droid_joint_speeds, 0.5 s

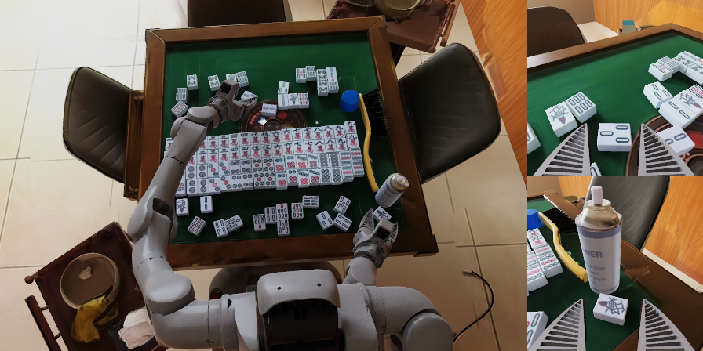R joints -115 10 -13 -162 9 -39 -42, 285 -327 65, 63 -47 -62, -60 -80 0, 72. L joints 6 26 42 -72 -38 43 -11, 774 69 58, 66 -42 -62, -54 -84 0, 64. Camera -36 54 1284, 38 -2 -93, -7 -100 -1

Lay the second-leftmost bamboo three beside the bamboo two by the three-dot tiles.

[0.00, 0.00, 0.00, 0.00, 0.00, 0.00, 0.00, 0.40, -0.01, -0.05, 0.03, 0.11, 0.03, -0.08, -0.02, 0.46]
